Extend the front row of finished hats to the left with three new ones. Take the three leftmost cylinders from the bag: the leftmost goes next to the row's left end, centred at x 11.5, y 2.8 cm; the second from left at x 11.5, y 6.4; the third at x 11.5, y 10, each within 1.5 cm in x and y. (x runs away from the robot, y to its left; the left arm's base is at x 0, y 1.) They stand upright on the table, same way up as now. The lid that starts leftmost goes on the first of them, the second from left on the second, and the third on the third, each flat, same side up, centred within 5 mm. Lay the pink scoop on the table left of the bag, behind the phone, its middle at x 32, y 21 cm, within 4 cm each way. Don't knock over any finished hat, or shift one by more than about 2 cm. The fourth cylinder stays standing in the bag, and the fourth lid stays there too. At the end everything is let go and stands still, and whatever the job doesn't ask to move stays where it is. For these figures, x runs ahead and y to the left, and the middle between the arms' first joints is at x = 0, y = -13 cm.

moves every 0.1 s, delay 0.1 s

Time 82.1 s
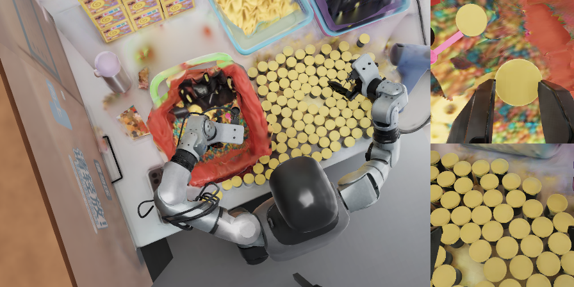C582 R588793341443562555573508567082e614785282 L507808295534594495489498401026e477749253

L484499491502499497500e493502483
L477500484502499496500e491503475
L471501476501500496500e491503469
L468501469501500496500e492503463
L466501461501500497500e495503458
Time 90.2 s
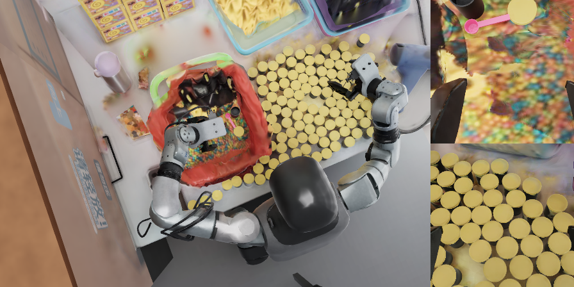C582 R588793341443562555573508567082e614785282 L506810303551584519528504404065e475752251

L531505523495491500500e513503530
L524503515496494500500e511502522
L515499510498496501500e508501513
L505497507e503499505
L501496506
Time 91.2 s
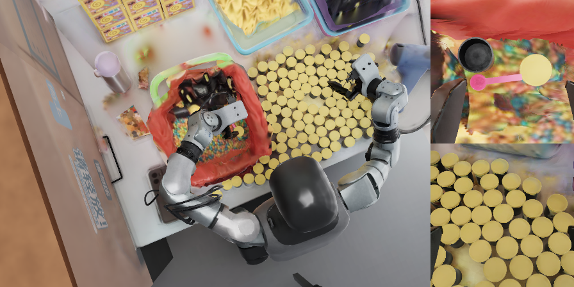C582 R588793341443562555573508567082e614785282 L516812309550585517537497407065e480754261

L500497503
L500499502
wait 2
L498508504e501506502
L497527509e504520508
L496545511e507534511
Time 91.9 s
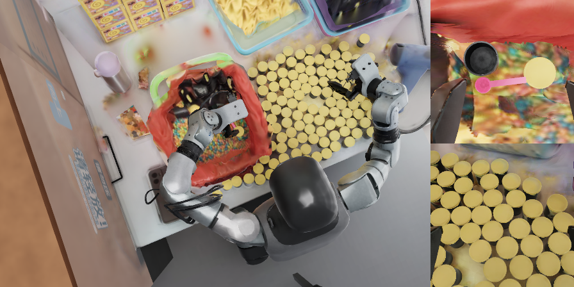C582 R588793341443562555573508567082e614785282 L516818311550585517536497407065e481757263

L495543510e507532508
L495522507e504517503
L496506504
L497502500
L498502499
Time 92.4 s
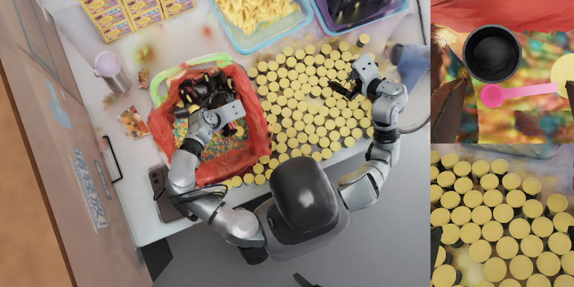C582 R588793341443562555573508567082e614785282 L515825313550585518536499407065e482764265

L498502499
L499501499
hold
hold
L500501499500500500478
L500501499500500500478
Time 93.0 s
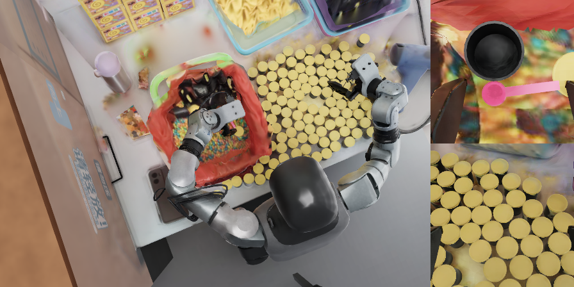C582 R588793341443562555573508567082e614785282 L515826313549585518536499407052e482764265

L500500499500500500487
L500500500500500500494
L500500500500500500494
L501500500500501500494
L501500500500501500504
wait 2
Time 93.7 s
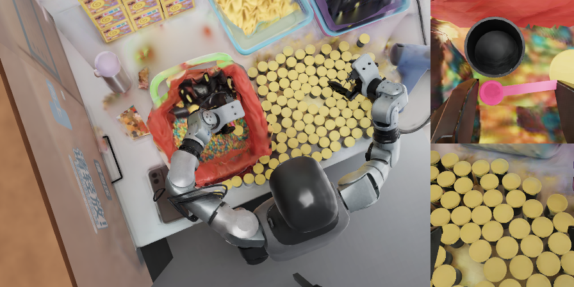C582 R588793341443562555573508567082e614785282 L515826313549585518536499407049e482763264

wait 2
L494480499e495489495
L486442495e489470485
L485427491e487463480
L495452491e493477486
L504484492497501497500
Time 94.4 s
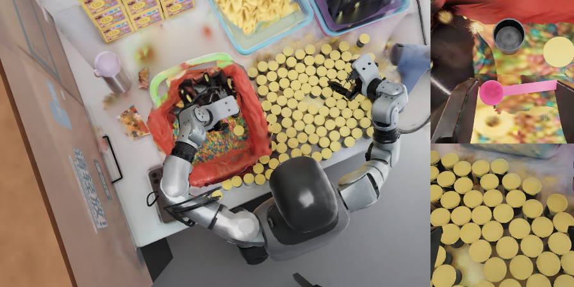C582 R588793341443562555573508567082e614785282 L510807311548586519536501407049e479756260

L504497497498500498500
L502498500
L502498500
L502498501
L502498500
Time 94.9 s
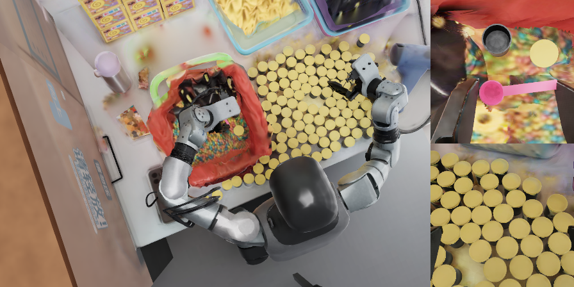C582 R588793341443562555573508567082e614785282 L510807310549585518536499407049e479755259

hold
hold
hold
L494500501500498500500e499499498
L480500502500490501500e497496493
L459501502499479502500e494491486
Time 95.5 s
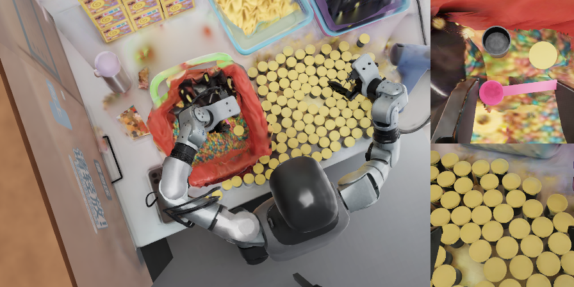C582 R588793341443562555573508567082e614785282 L509806311549585519538499408049e478753257

L436503500499466503500e492488479
L419503494499457503500e491487473
L407505483499450502500e492488468
L403505471499447500500e493491465
L405508460499446499500e495494465
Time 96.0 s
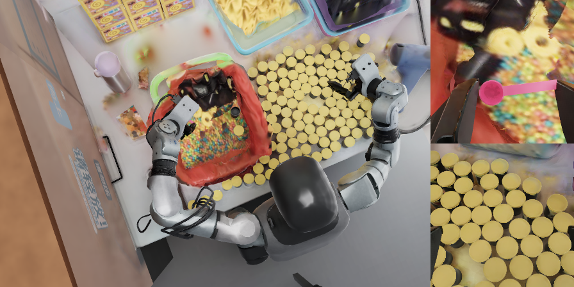C582 R588793341443562555573508567082e614785282 L475804308524586546586503449049e475749246

L416511452499449498500e497498467
L429512449499454497500e499500471
L448513453498464497500e500501477
L468512466497477498500e500501486
L485510481497489499500e500501495
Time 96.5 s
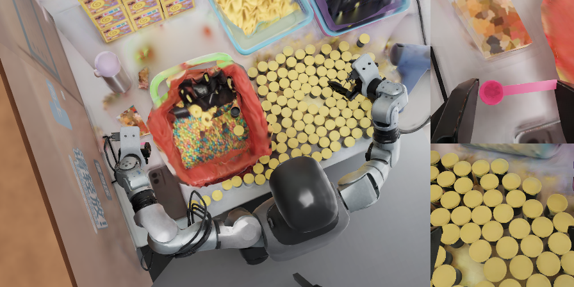C582 R588793341443562555573508567082e614785282 L447806290495584554600500509049e474748234

L493507490498495500500
L496505495
L497504496
L499503497
L499504497
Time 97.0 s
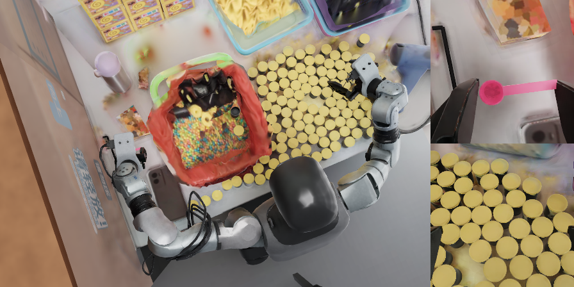C582 R588793341443562555573508567082e614785282 L446807288493585553599500513049e474748232

L499503497
L499502498
hold
hold
L499503500e500500503
L498510501499500500500e499502507
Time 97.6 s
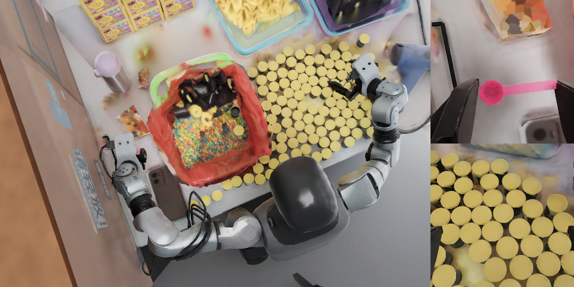C582 R588793341443562555573508567082e614785282 L445809287493585552599500513049e474749234

L497519503e498506512
L496527505500500499500e497510516
L495530507e498514518
L494533506504499500500e498518518
L495534504505499500500e499521515
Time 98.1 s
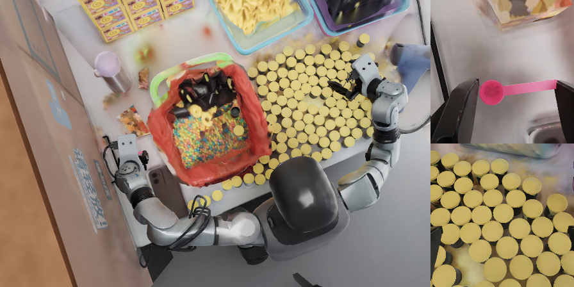C582 R588793341443562555573508567082e614785282 L446824288496587549599499511049e473754240

L495533499504499501500e499522512
L495525500504499501500e500519508
L495514500504499502500e500513504
L493504499503498501500e500505501
L495497501
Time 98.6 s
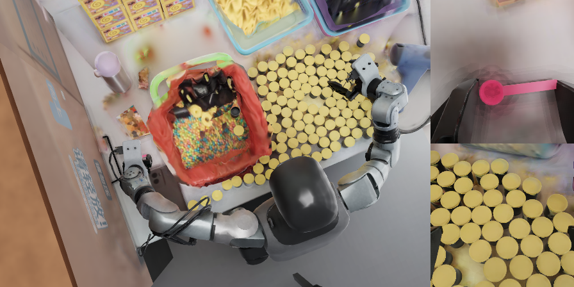C582 R588793341443562555573508567082e614785282 L445834287496585552599499510049e473760244

L495498498
L496499498
L496498499
L496498498
L497499497
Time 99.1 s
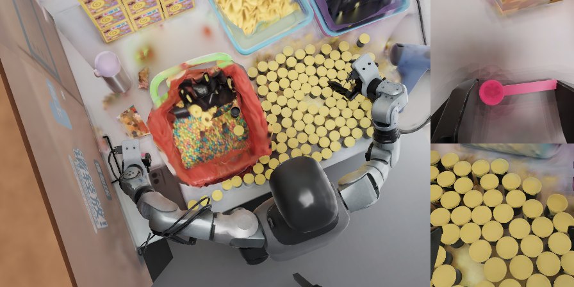C582 R588793341443562555573508567082e614785282 L445834287495585552599499511049e473761244

L498499499
hold
hold
L499500500500500501520
L500500500500500501520
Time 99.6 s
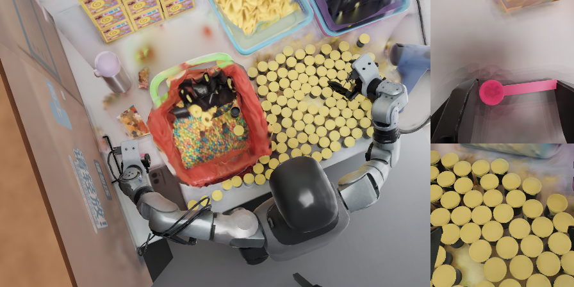C582 R588793341443562555573508567082e614785282 L444834287495585552599499512055e473760244

L500500500500500500514
hold
hold
hold
hold
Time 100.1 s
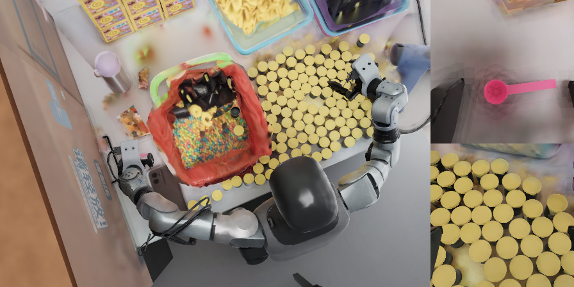C582 R588793341443562555573508567082e614785282 L444833287495585552599499512068e473759243

L501495499
L501488499
L502484499
L502491497
L502492495
L502489495
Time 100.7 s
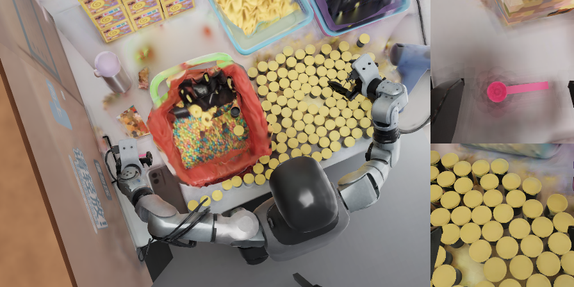C582 R588793341443562555573508567082e614785282 L444828287495585553599499512068e473756241

L502485494e500493484
L503486494e500494484
L503484498
L504483501
L503483499
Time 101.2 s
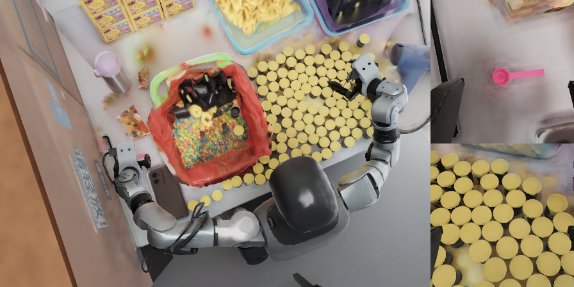C582 R588793341443562555573508567082e614785282 L444821285494585552599499513068e473753236

L503489498
L503495500
L503499501
L503498503
L502498503
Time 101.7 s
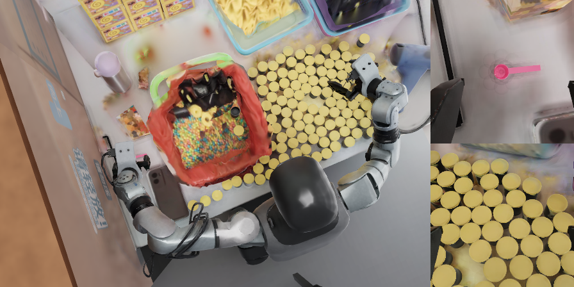C582 R588793341443562555573508567082e614785282 L444819284494585552599499513068e473752234

L502498503
L501499502
hold
hold
hold
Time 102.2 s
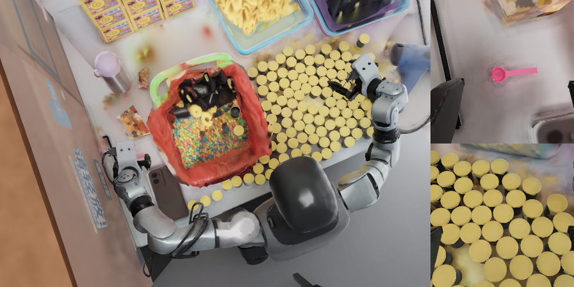C582 R588793341443562555573508567082e614785282 L445818284495585552599499512068e473752234

hold
hold
hold
hold
hold
